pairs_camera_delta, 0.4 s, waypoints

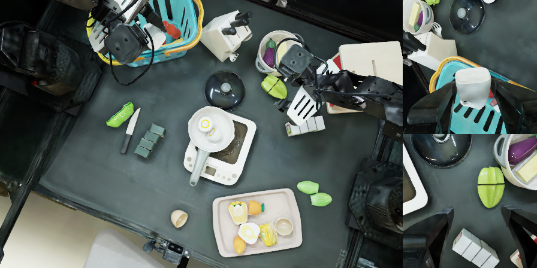R 205 -97 627, -32 -15 94, 64 -76 10, 60. L -97 -202 537, 52 12 85, -72 59 36, 39. Camera 706, 1 -15 -99

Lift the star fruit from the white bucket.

R: position x=+20 y=-19 z=+20 rotation rx=-6.9 ry=+6.5 rz=+2.2 grip=+1 | L: position x=-31 y=-42 z=+25 rotation rx=+3.6 ry=-16.1 rz=+10.3 grip=-39
